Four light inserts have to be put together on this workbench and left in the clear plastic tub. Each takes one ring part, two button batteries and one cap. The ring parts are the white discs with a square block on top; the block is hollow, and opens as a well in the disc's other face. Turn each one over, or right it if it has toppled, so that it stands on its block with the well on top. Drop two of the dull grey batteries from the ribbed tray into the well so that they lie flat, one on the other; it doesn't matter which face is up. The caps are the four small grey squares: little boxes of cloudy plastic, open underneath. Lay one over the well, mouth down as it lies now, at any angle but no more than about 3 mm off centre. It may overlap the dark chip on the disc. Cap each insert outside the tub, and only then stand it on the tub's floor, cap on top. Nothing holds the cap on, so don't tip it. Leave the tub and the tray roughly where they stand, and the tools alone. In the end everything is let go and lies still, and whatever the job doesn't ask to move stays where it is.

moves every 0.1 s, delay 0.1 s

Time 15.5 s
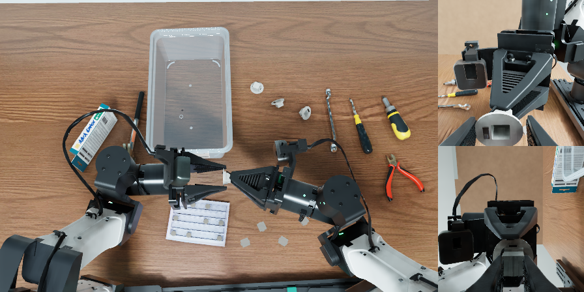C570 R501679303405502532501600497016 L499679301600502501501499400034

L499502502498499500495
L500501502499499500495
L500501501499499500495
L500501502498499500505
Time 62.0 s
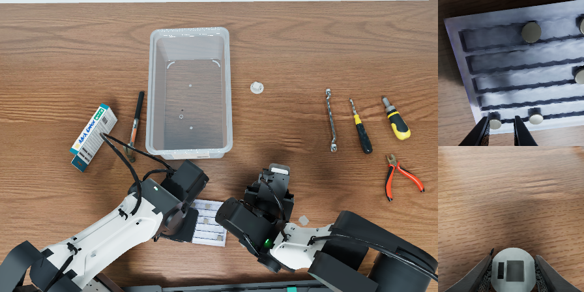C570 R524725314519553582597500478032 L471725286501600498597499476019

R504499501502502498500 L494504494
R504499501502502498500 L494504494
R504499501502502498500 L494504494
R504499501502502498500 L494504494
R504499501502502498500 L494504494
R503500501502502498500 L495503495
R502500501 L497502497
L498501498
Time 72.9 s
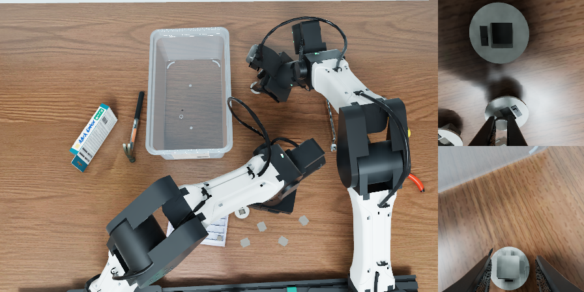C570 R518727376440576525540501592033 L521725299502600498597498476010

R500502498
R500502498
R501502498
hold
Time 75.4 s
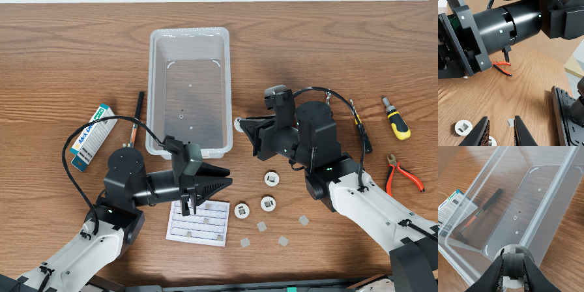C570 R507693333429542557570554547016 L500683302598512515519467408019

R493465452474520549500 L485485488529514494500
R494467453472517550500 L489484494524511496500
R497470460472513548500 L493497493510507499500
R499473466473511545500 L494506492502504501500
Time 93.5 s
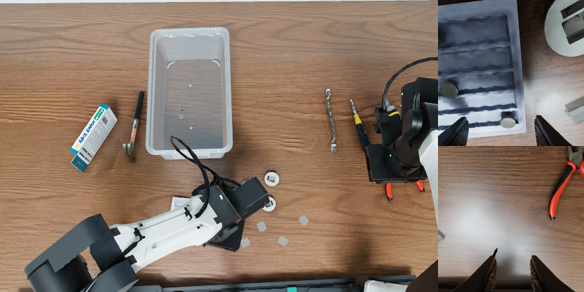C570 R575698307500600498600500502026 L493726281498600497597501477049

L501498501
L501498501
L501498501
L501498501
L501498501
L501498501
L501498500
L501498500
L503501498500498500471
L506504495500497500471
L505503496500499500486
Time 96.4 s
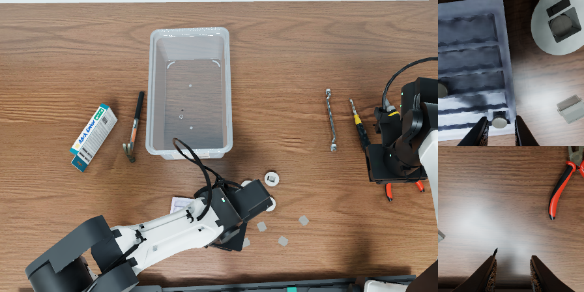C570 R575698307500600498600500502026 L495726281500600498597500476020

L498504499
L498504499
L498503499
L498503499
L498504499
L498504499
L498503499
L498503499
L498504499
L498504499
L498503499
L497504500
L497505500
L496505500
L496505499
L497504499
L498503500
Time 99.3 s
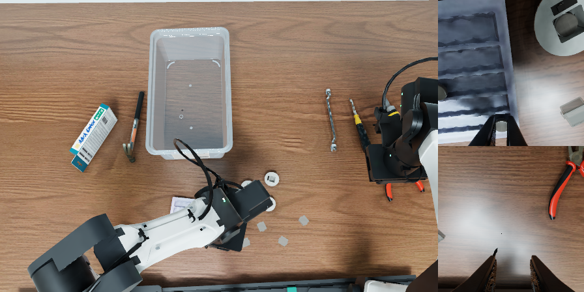C570 R575698307500600498600500502026 L495727281499600497597501476010

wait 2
L500499500
hold
L506485505501500498500
L512470509503500496500
L527465519503500495500
L539465527503500495500
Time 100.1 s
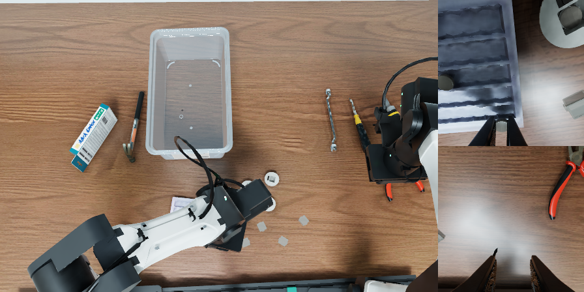C570 R575698307500600498600500502026 L495725281497600496597502476010

L554476537503500496500
L561491542
L561500543
L557503540
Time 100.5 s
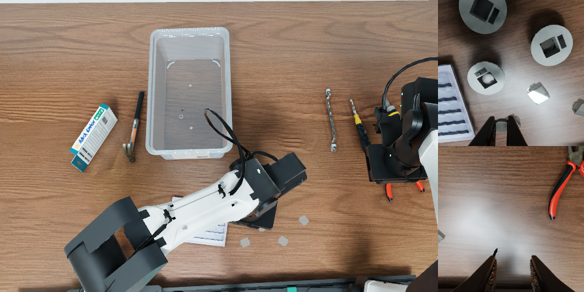C570 R575698307500600498600500502026 L512719292499600497597500476010

L537508527
L520513516
L507509507
L506502506
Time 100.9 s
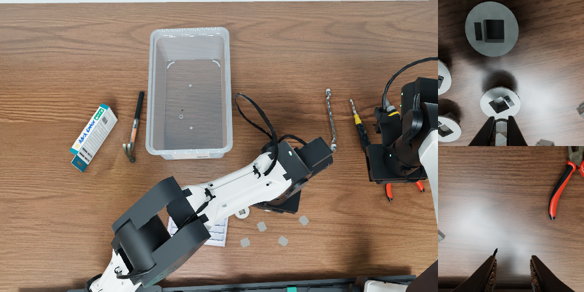C570 R575698307500600498600500502026 L523723299499600497597501476010

L500504502500500500500
L497509500499500501500
L497508500
L496508499
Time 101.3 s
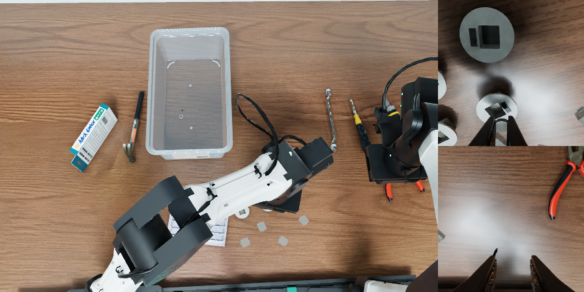C570 R575698307500600498600500502026 L523724299499600497597500476010

L497505500
L498504500
L498504501
L498504501
L498504501
L498504501
L498504501
L498503501
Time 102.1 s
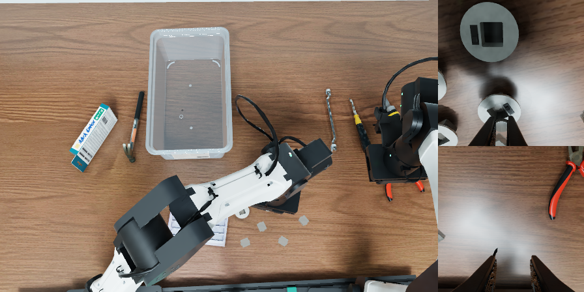C570 R575698307500600498600500502026 L522725299498600497597501476010

L499503501
hold
hold
hold
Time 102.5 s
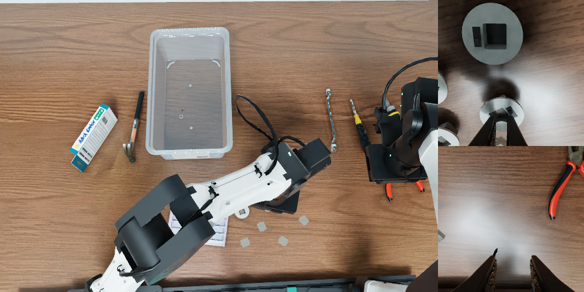C570 R575698307500600498600500502026 L522725299498600497597501476010

hold
L499500501
L498500502
L498500502
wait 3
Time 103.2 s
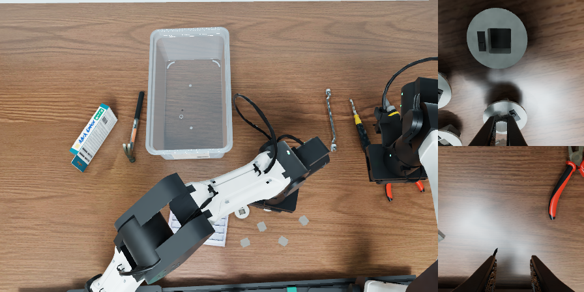C570 R575698307500600498600500502026 L521726299498600497597501476010

hold
L504492502501499498510
L507483504502499497510
L502468504503500497506
L499452505505501496500
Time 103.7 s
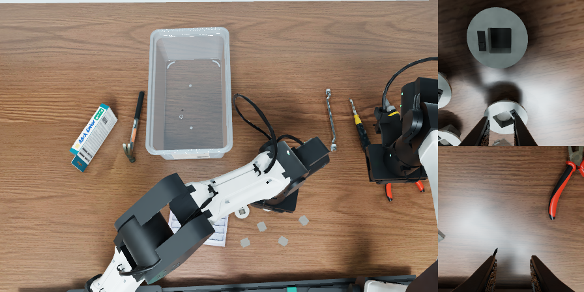C570 R575698307500600498600500502026 L521725299497600496597502476019

L473460497505507495500
L451472491506513494500
L432487484504516497500
L431497483503518500500
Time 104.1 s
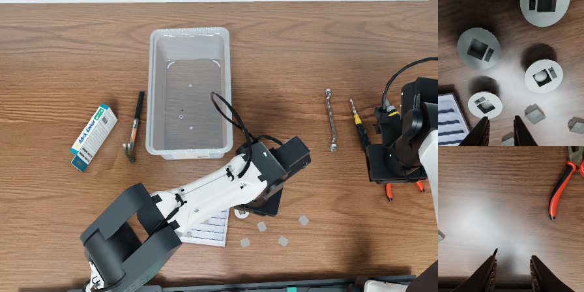C570 R575698307500600498600500502026 L509719296498600497596501471019

L443501486503518499500
L452503489504518498500
L473507495504513497500
L490510499503509498500
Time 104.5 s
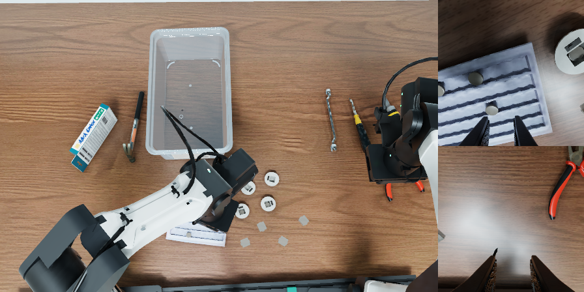C570 R575698307500600498600500502026 L489722290498600496590500457019

L501505502502505498500
L501500501502503499500
L499503499500501501500
L497506498498501502500
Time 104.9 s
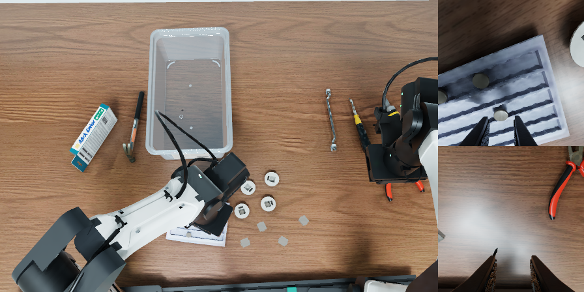C570 R575698307500600498600500502026 L487725290500600498588499452019

L498505499
L499502500
hold
hold
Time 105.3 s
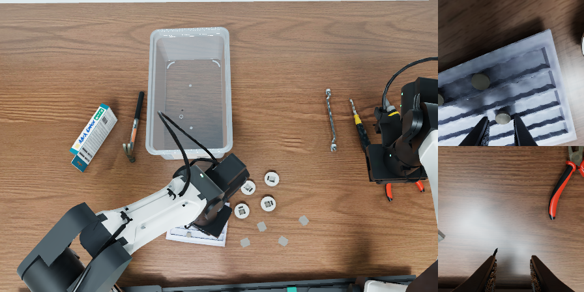C570 R575698307500600498600500502026 L487726290498600496588500452019

L501498501
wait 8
L501502501
L502505503
L502505502
L500504501
L500502500
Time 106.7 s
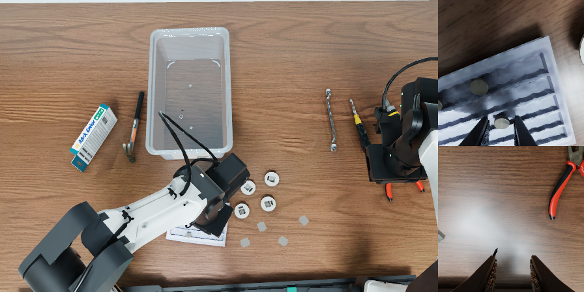C570 R575698307500600498600500502026 L487727290499600497587500452019

L500501501
hold
hold
hold
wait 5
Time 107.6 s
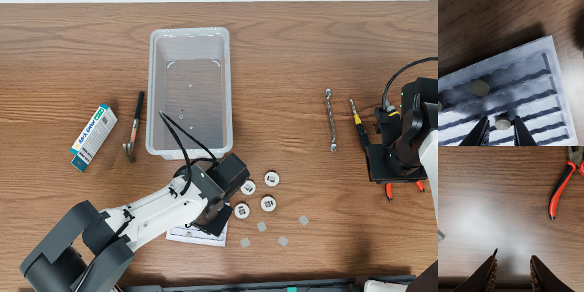C570 R575698307500600498600500502026 L487727290498600496588500452019

hold
L501500501501500500489
L501500501501500500489
L501500501501500500495
hold
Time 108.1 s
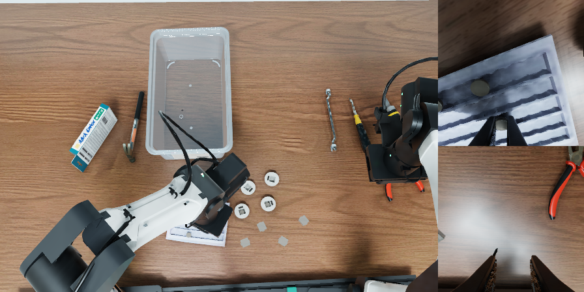C570 R575698307500600498600500502026 L487727290498600496588500452010

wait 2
L500499500
hold
L505484504502500498500
L509470509504500496500
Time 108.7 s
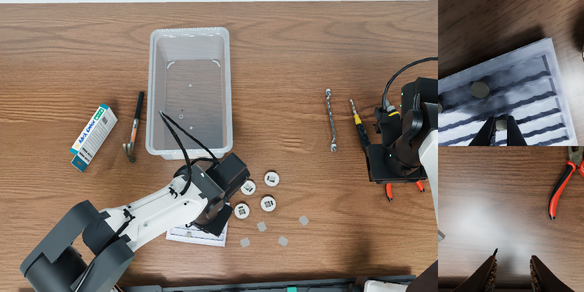C570 R575698307500600498600500502026 L487727290498600496588500452010

L513453509504498495500
L514443507505497495500
L530456516503497496500
L544474524502497498500
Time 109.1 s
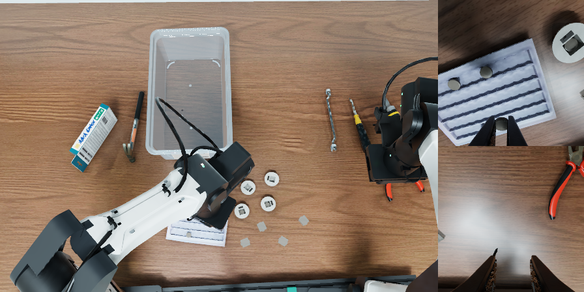C570 R575698307500600498600500502026 L490715293499600497588499453010

L555495528
L554508526
L556511528
L559510530
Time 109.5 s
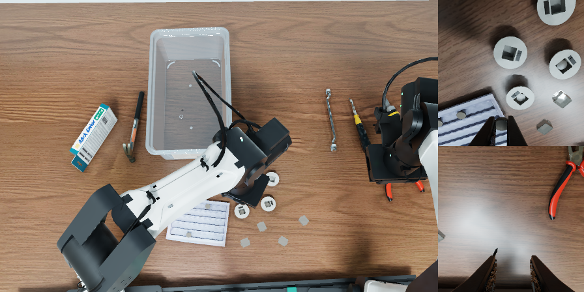C570 R575698307500600498600500502026 L508713303500600499588499453010

L556513528
L551516524
L531519512
L515520502
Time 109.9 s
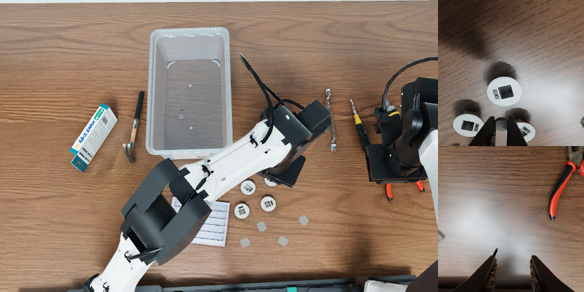C570 R575698307500600498600500502026 L525719314500600498589499454010

L504512496
L502506495
L496510491498500503500
L493515488497500504500
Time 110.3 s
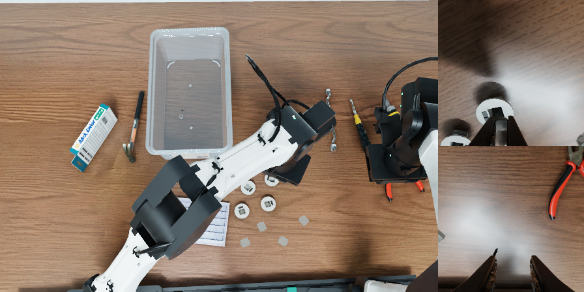C570 R575698307500600498600500502026 L528721315501600499589499454010

L491515490497501504500
L491512494497503503500
L494508496498503502500
L495507495498503502500
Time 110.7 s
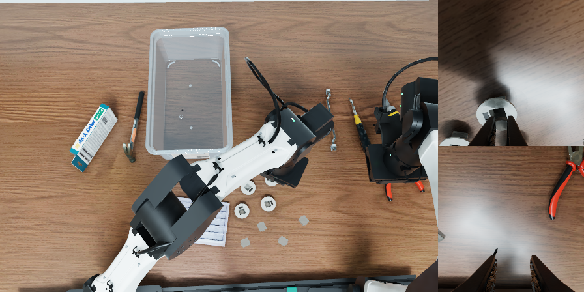C570 R575698307500600498600500502026 L526723314500600498589499454010

L495507494498502502500
L495507494498501502500
L496507494498501502500
L496506494498501502500
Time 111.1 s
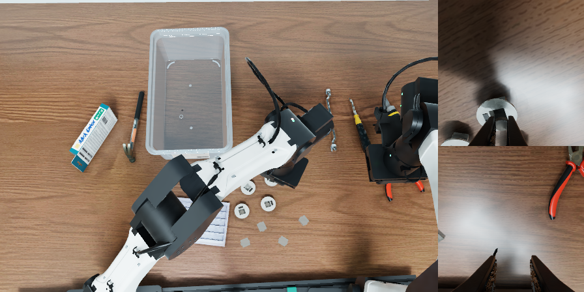C570 R575698307500600498600500502026 L526724314500600498588499453010

L496506494498501502500
L496506494
L496506495
L496506495
L496506495
L496506495
L496505495
L497504496
L498504496
L498504496
L498504496
L497504497
L497504497
L497504497
L498504496
L498504496
L498504497
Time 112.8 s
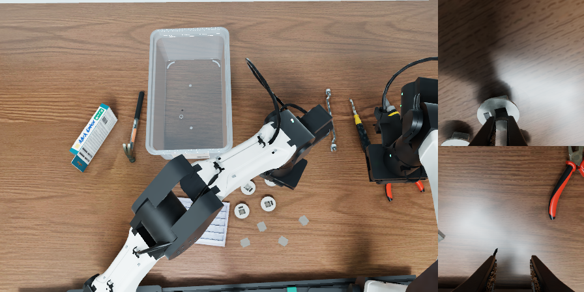C570 R575698307500600498600500502026 L526724313499600497588500452010

L498503498
L498503498
L498503498
L499503498
L499503498
L499503498
L499503498
L499502498
L499502498
L499502498
L499502498
L499502498
L499502498
L499502499
L499501499
hold
